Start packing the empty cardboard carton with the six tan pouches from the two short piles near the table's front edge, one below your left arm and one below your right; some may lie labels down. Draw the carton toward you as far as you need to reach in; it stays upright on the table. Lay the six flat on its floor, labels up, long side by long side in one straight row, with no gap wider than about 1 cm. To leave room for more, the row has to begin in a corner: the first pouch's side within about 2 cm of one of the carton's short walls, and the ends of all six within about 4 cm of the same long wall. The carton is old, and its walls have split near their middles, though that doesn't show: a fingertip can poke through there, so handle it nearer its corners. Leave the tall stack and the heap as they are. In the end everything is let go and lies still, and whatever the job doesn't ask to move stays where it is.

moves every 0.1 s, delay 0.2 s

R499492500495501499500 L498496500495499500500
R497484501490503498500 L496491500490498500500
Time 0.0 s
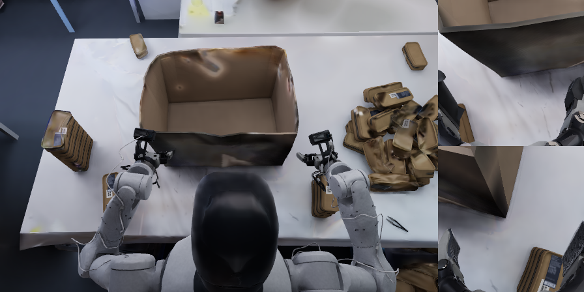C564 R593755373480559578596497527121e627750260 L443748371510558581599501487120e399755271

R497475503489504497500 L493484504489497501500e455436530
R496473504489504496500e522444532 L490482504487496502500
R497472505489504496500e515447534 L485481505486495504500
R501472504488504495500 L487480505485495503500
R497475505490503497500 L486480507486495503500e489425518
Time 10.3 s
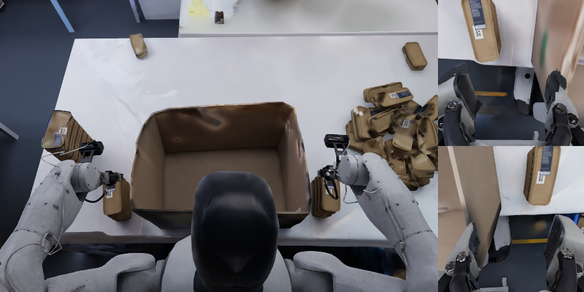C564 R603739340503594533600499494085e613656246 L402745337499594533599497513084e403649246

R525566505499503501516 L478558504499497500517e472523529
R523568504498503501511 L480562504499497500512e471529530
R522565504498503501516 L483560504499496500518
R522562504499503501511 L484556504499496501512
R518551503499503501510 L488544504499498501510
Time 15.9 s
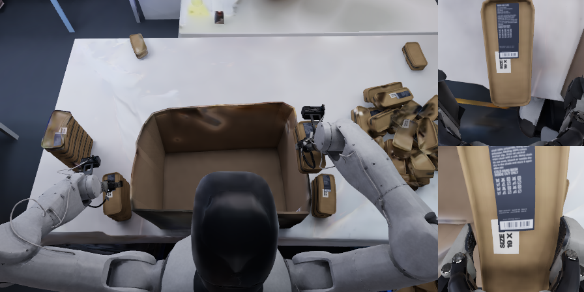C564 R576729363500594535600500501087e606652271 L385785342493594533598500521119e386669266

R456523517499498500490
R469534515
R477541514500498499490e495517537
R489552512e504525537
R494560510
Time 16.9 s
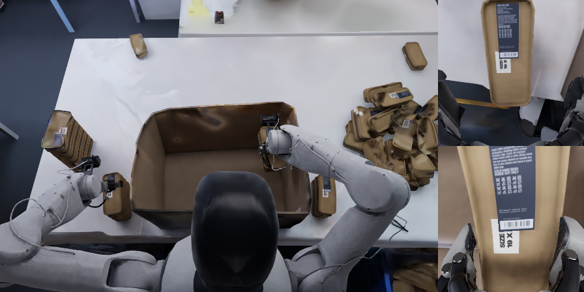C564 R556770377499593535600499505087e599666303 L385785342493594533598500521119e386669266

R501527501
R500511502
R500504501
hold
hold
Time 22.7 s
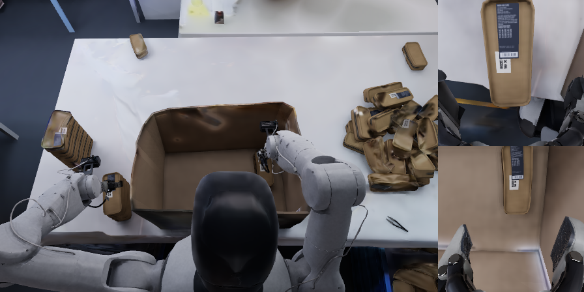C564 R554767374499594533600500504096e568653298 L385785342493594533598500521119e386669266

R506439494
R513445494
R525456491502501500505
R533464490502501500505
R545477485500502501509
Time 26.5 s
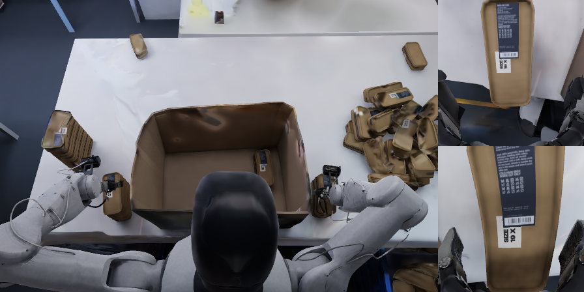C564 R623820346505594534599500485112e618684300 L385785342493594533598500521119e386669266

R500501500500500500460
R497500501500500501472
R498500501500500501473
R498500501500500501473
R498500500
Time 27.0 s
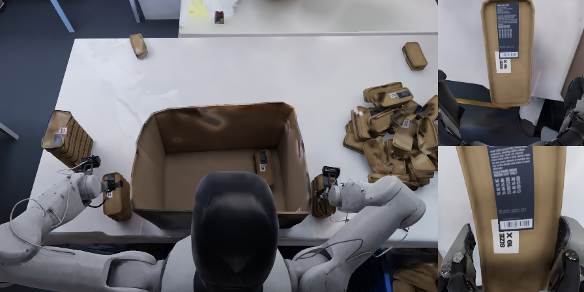C564 R624821346506594534599499485088e618685301 L385785342493594533598500521119e386669266

R498493500
R498487501
R498480501
R499476501
R499478501
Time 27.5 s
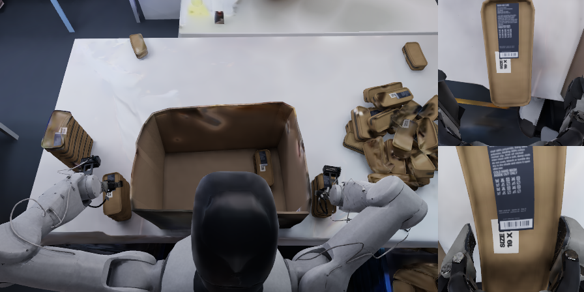C564 R623817346505594533599500485087e618682300 L385785342493594533598500521119e386669266

R499481501
R499489500
R499495501
hold
hold
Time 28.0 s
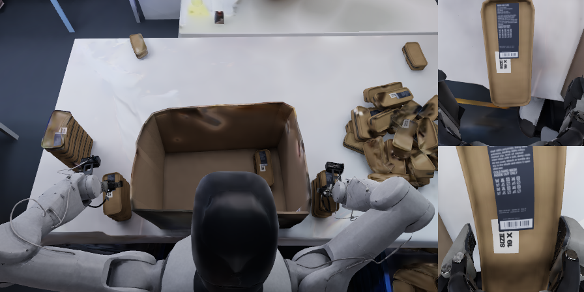C564 R623810346505594534599500485087e616675296 L385785342493594533598500521119e386669266

hold
R497490501
R495481501500499500490
R492462505501498500490
R490447506501497500490
R489438509501497500490
R489436508501497499490
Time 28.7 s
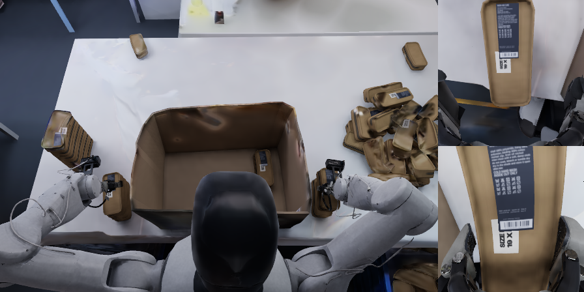C564 R620797347504594533599500487087e611666291 L385785342493594533598500521119e386669266

R488434509502497499490
R487432509502497499490
R488431509502497499490
R487430509502497500490
R485433510502497500490
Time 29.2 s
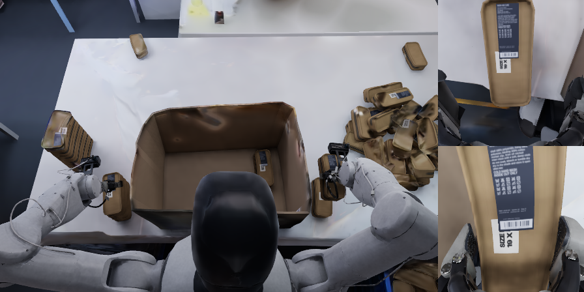C564 R613765350502594533600500493087e599649276 L385785342493594533598500521119e386669266

R483436512502497499490
R475446513502497499490
R469454515502497499490
R460465515501497499490
R455472516501497499490
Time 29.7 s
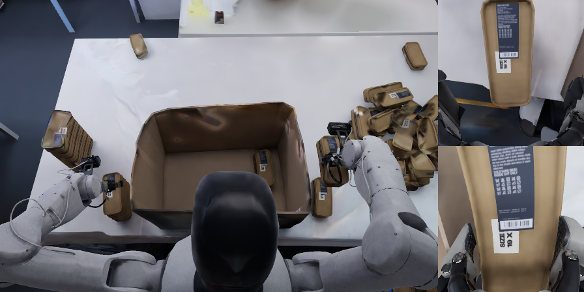C564 R602737354500594533600501497087e587642265 L385785342493594533598500521119e386669266

R446484516501497500490
R441492517501497500490
R438499517500497499490
R437502517500497499490
R441512516499497499490
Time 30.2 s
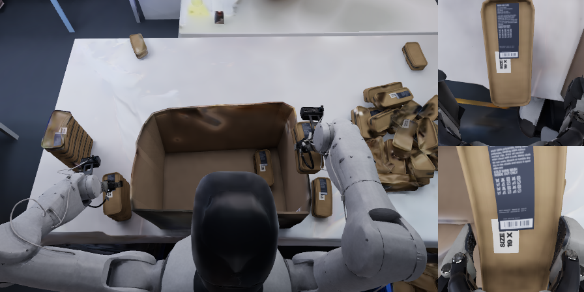C564 R575729363499594535600501500087e576640269 L385785342493594533598500521119e386669266

R446518515
R453529513500498500490
R458536511
R467547508
R472554507
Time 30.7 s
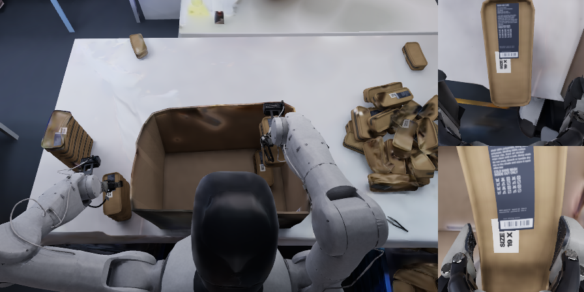C564 R549739371499593535600500503087e564644281 L385785342493594533598500521119e386669266

R478562504
R480567504
R481568503
R481569503e494537544
R483567503e498541543
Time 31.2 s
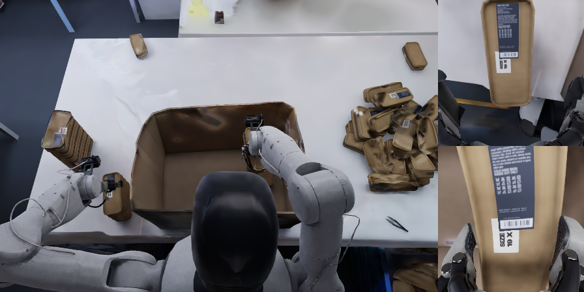C564 R537769375499593536600500503087e557655299 L385785342493594533598500521119e386669266

R483567502
R486562502
R489560502
R493555503e501545526
R494552502e505545523
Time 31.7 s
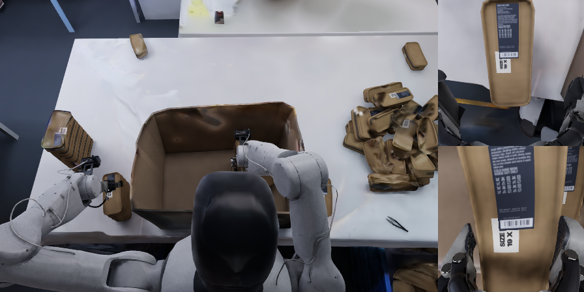C564 R530800378499593535600500504087e554674316 L385785342493594533598500521119e386669266

R496538500
R498526500
R500511502
R500504501
hold
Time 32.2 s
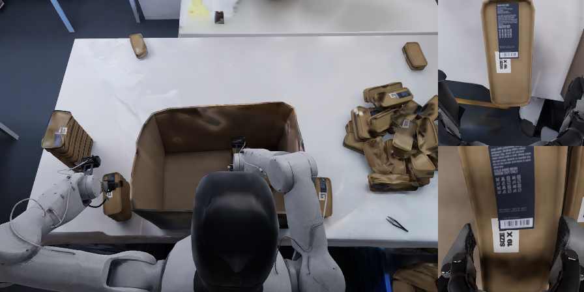C564 R528816378499594534600500504087e554689323 L385785342493594533598500521119e386669266

hold
R503508502
R507515503
R507524501
R506528502
R503526500e507525506
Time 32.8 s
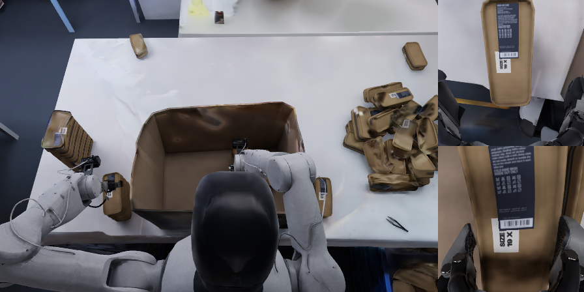C564 R530821379499594535600500504087e555693325 L385785342493594533598500521119e386669266

R502522500e507522505
R499515499
R499510499
R500505500500499500514
R501502501500499499510
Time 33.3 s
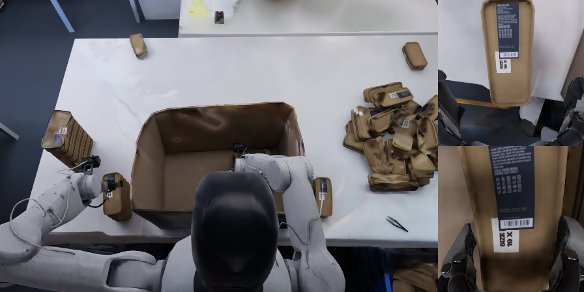C564 R531831379498594535600500504087e556702326 L385785342493594533598500521119e386669266

R501501500500500499507
hold
hold
hold
R500495500500503493500
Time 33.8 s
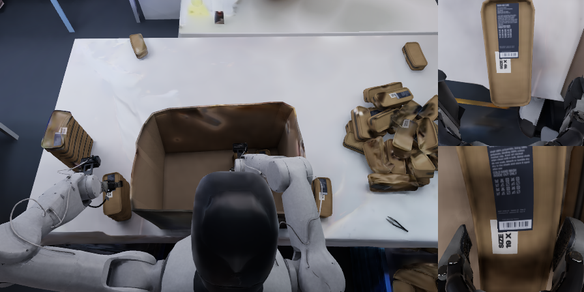C564 R531831380499594535600499504096e554703326 L385785342493594533598500521119e386669266

R500490501500506485500
R497488502501505483500e480505496
R495488503502505484500e482510496
R502494499501504490500
R508497500501502495500
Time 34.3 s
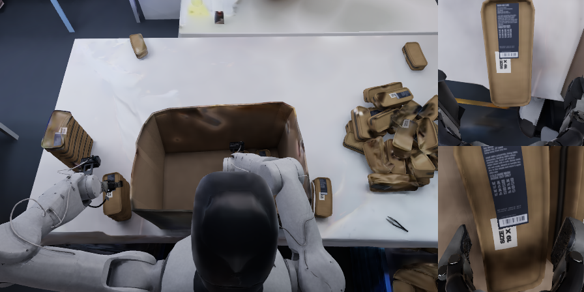C564 R533827380525591534597475495096e549703325 L385785342493594533598500521119e386669266

R521499502500501497500
R527499502
R531498503e522494506
R531498503e523495505
R525499501
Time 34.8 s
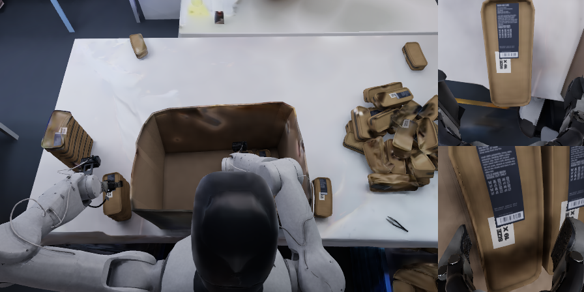C564 R541826380529589534595471495096e550703325 L385785342493594533598500521119e386669266

R520499501
R515499501
R513499501
R508499501
R505499501
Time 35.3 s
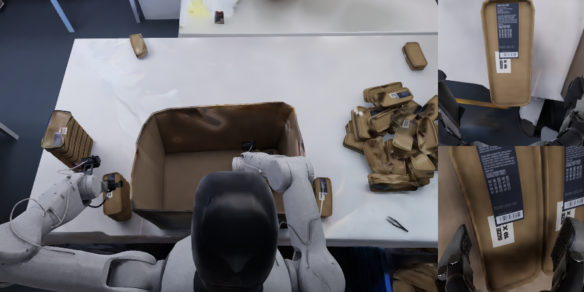C564 R549826380529589534596471494096e556702327 L385785342493594533598500521119e386669266

R503499501
R502499501
R502499501
hold
hold
